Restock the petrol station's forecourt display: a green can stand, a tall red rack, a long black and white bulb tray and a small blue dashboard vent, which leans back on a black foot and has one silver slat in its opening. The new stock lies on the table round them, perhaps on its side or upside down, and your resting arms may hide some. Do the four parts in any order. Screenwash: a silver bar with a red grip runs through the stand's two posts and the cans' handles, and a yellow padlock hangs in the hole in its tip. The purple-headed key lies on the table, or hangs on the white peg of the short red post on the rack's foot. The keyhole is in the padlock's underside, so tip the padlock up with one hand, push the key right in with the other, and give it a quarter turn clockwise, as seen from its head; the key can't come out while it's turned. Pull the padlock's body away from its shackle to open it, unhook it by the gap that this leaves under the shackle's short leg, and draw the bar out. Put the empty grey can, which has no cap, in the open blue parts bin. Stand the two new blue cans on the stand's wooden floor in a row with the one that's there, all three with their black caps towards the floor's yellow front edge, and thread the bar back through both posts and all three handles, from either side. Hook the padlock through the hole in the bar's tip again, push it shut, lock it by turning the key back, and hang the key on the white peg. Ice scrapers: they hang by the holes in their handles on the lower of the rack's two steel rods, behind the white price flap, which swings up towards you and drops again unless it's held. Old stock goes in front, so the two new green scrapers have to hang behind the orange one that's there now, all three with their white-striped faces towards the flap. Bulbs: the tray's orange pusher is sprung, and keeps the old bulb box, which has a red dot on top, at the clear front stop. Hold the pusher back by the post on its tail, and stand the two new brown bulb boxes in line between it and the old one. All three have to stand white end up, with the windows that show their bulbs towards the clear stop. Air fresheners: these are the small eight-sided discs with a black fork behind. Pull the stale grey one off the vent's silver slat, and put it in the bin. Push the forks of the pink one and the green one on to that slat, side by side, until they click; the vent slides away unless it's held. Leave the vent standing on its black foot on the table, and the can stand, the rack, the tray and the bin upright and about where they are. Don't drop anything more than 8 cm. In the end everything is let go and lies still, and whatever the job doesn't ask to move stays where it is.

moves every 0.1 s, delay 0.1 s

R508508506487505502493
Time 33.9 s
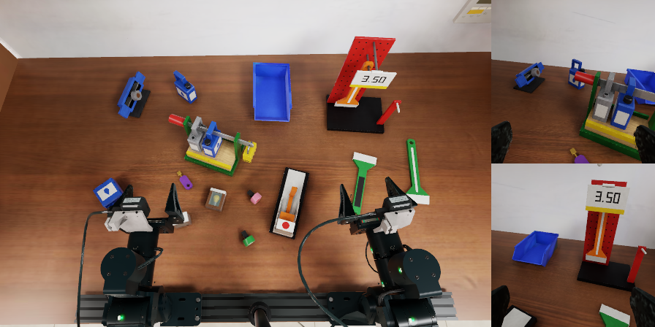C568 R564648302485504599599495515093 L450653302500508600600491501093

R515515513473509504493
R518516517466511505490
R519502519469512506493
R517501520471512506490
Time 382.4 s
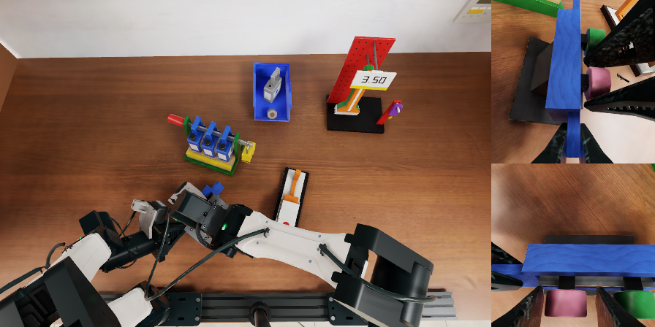C568 R472683292461587531562500578040 L464685286574550545567450444008

R502501499 L500503498
R517493485500500498500 L500503498
R533486471500501497500 L500503498
R555478476501506497500 L500503498
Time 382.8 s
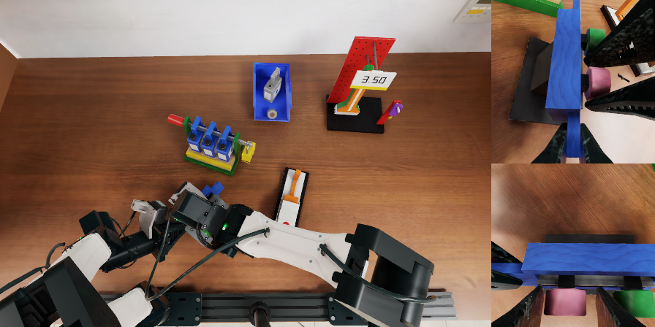C568 R474683291462587531562500578040 L464685286574550545567450444008

R564472487502512500500 L499503498
R573473504503519500500 L499503498
R582480514503524499500 L500503498
R586483519503527499500 L492486499500499503493
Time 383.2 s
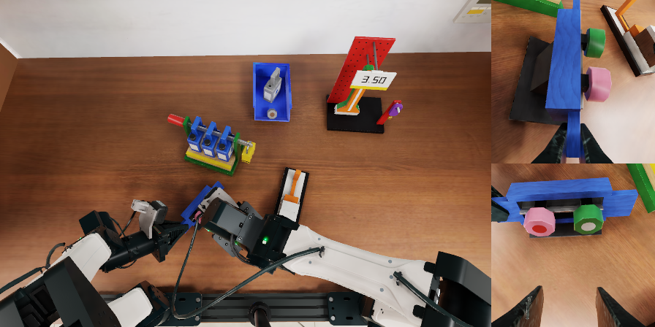C568 R493674287465587534569499572040 L464685286574550545567450444008

R586483518503527499500 L483468500501498505493
R584483516503526498505 L458468504503493506493
R583484515503524498505 L434472513509489507493
R579484514502523499500 L426477534514487505493
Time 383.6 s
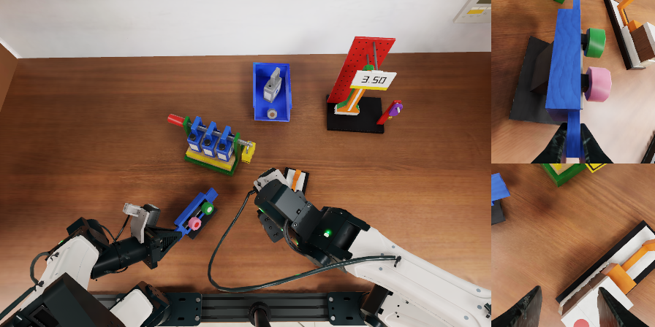C568 R519666294476586544586498551043 L458681280572556541570443457008

R577483513501523500500 L426480550517487506493
R574479514502521500500 L438480567517488504493
R572474515502520501500 L450478576514488500493
R570472515503518501500 L462474582511488494493
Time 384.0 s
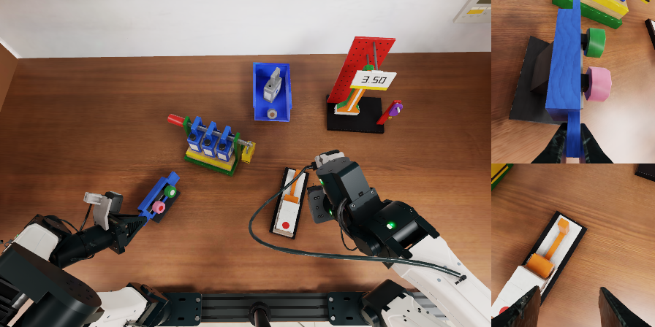C568 R546659301490585551598498522045 L436681292560561552580454461008

R568469517504517501500 L468471583510487490493
R567472515503517501505 L470472583508487490493
R567476515501516501505 L472473582507487490493
R566478516500516501500 L476473583506490490493
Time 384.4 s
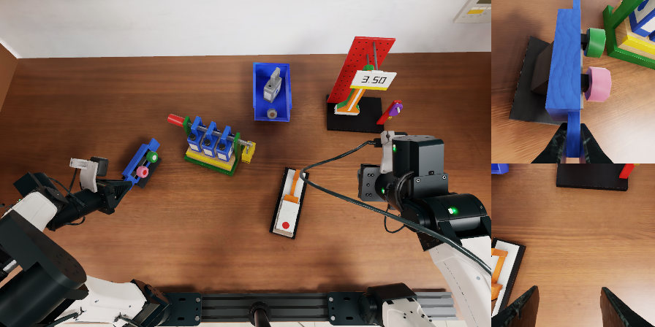C568 R572650308504583555600499494048 L424682316552561560585459468008

R566479516500516501500 L478473581506491489493
R546481513502511500500 L481474580507493491493
R527485510503505500500 L483474578507494492493
R509491504 L487474576507495492493
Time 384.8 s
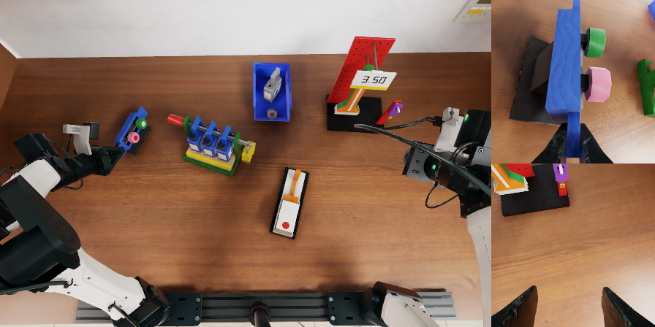C568 R594644314515583554597499474049 L416682339547560565587457477008

R503494502 L489473575508495493493
R499495501 L492476571508496494493
R498495501 L493479567508497494493
R499495501 L499493544506499494493
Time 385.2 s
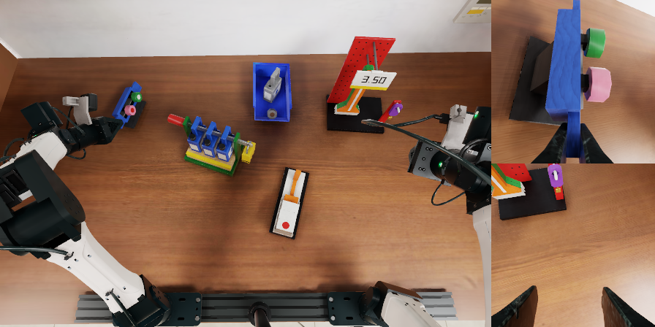C568 R595643315515583554597500474049 L411682361543559569588455483008

R499496501 L504505522504501493493
R499497500 L507504509504503493493
R499498500 L509505507504504493493
R499498500 L509503505503504494493
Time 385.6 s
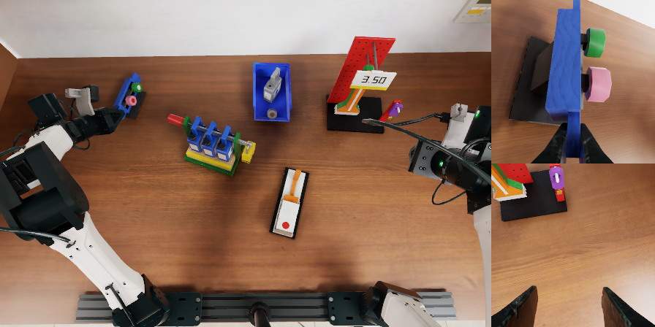C568 R595642315515582555597500474049 L411684367543556571587454483008

R500498500 L508502503502504494493
L508502502501504495493
L508502502502504495493
L508502502502504495493
L508502502501504495493
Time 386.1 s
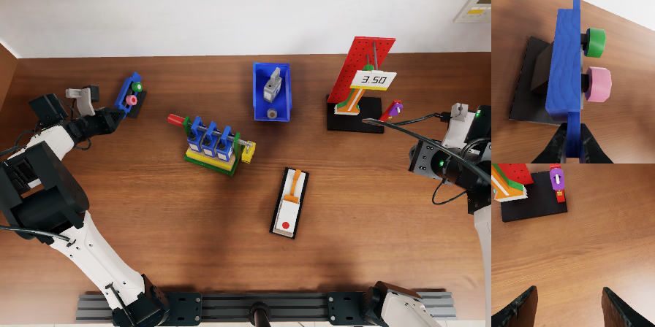C568 R595642315515582555597500475049 L411685368544554572587454482008

L507501502501503495493
L506500502501502497493
L504499501
L503499501
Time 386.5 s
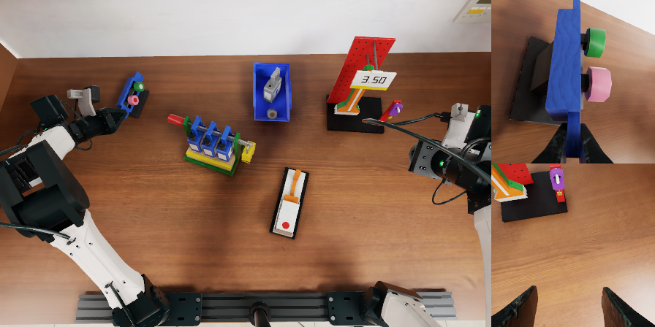C568 R595642315515582555597500475049 L412685368547552571585450481008

L503499501
L502499501
L502499501
L502499501500501500540
L502499501500501500540
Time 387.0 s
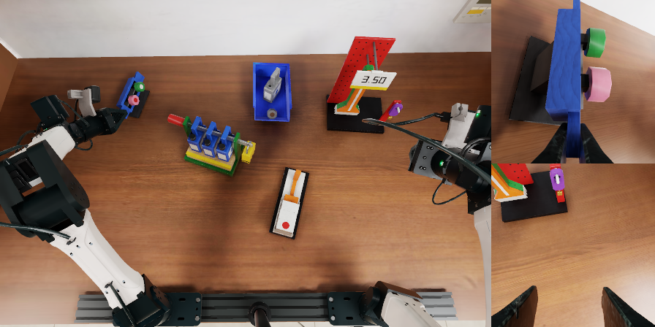C568 R595642315515582555597500475049 L412685368548552571584450480015

L500497501501501500527
L494488503503500502500
L493486503504499502500
L494486503504500502500
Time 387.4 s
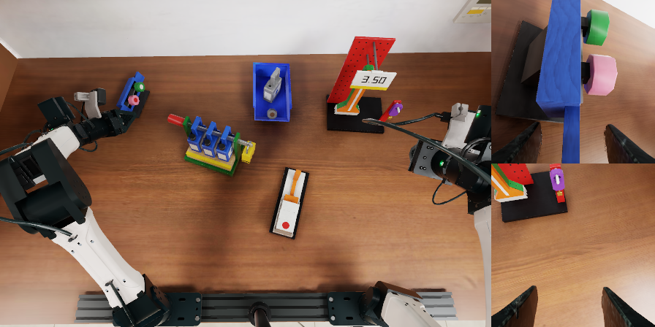C568 R595642315515582555597500475049 L415689368549553569583448481048

L495487503503500502500
L485468491506500502500
L475451478508500503500
L470442471508499504500
L473444471508500504500
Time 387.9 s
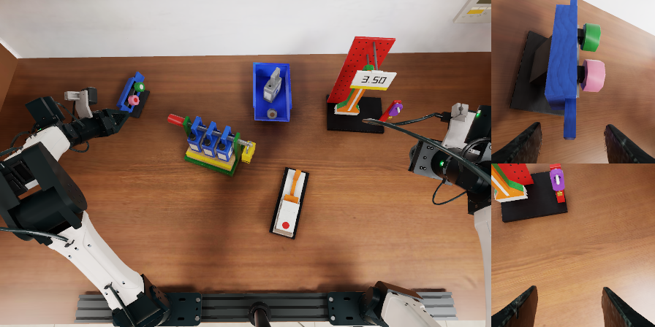C568 R595642315515582555597500475049 L410681364548552571584449480048

L484448474505502503510
L488449479504502503510
L494469488502502502507
L500490494499501501500
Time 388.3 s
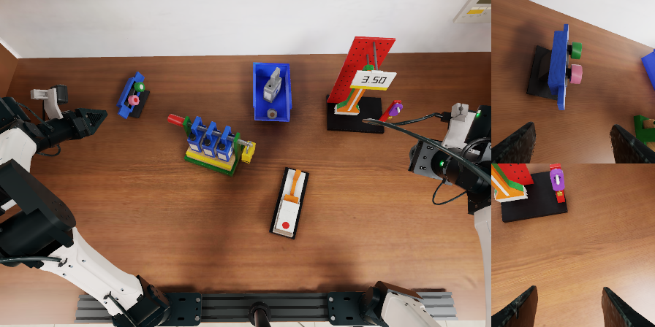C568 R595642315515582555597500475049 L403666356548551572584450480057

L505505496
L504508497497501499500
L503507498
L503507498
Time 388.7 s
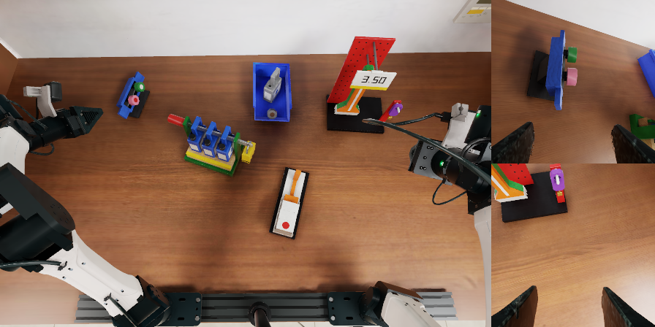C568 R595642315515582555597500475049 L403663355548551572584450479059

L502506499
L502506499
L502506499
L501506500
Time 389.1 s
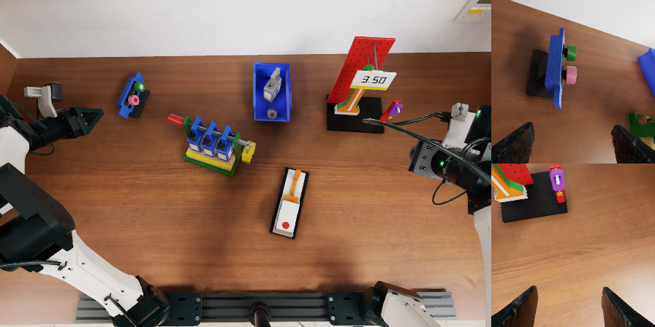C568 R595642315515582555597500475049 L403663354548551571584450479059

L500505499
L500505499
L500505500
L500505500
L500504500
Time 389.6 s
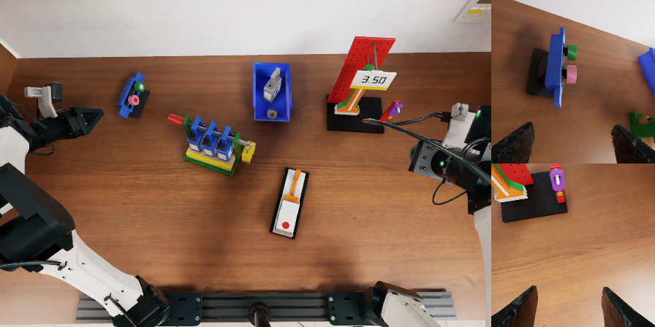C568 R595642315515582555597500475049 L403664354548551571584450479059

L500503500
hold
hold
hold
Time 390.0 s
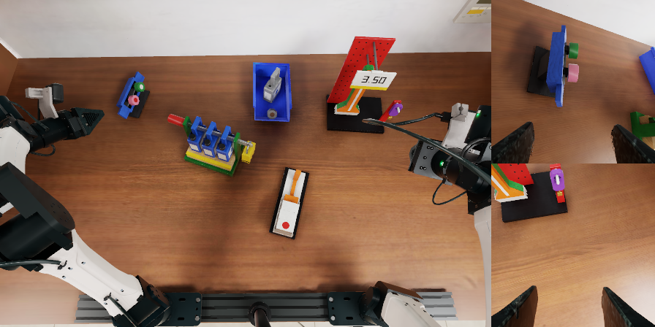C568 R595642315515582555597500475049 L403665354548552571584450480059

hold
hold
hold
hold
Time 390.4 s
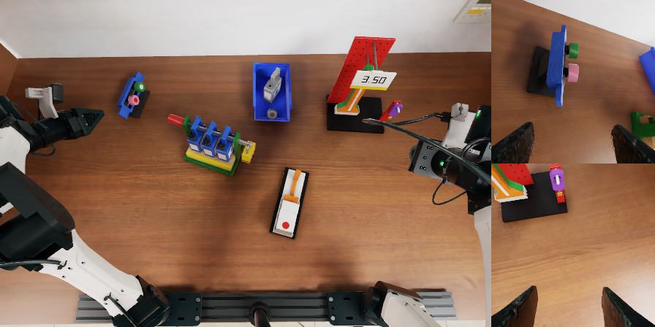C568 R595642315515582555597500475049 L403665354548552571584450480059

hold
hold
hold
hold
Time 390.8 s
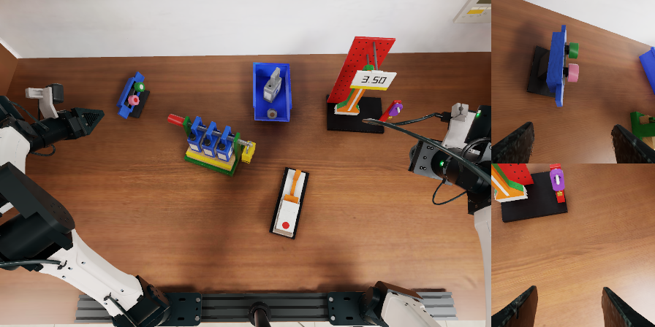C568 R595642315515582555597500475049 L403665354548552571584450480059

hold
hold
hold
hold
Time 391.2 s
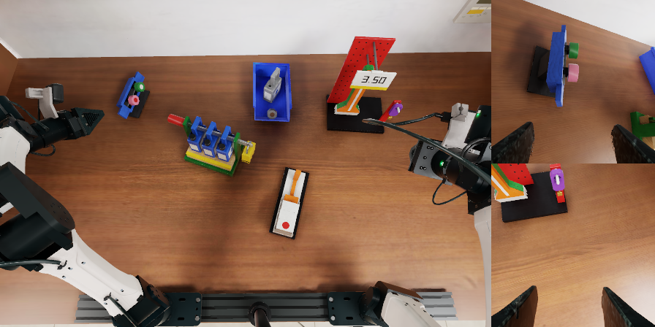C568 R595642315515582555597500475049 L403665354548552571584450480059

done
